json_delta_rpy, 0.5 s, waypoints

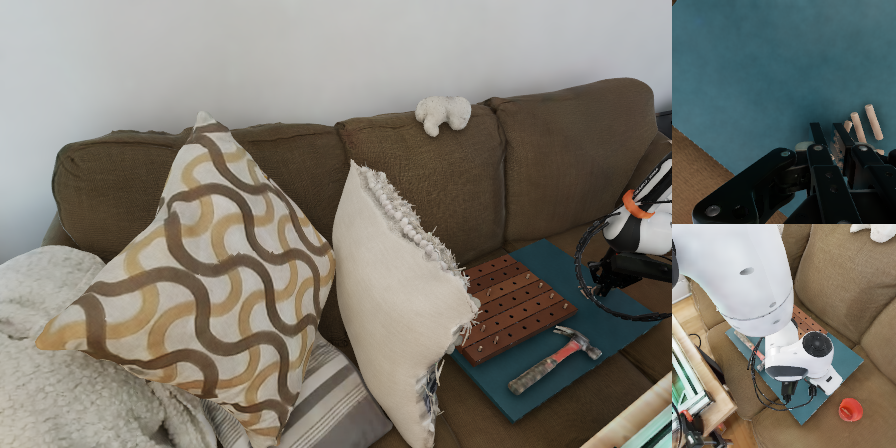R 398 -320 68, 1 1 -100, 64 77 1, 13. Camera 1 733 880, 70 -37 -60, -43 -90 5

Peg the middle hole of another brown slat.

{"arm": {"position": {"x": -1.0, "y": -5.6, "z": -10.5}, "rotation": {"roll": -0.8, "pitch": 0.4, "yaw": -0.1}, "grip": 0.15}}
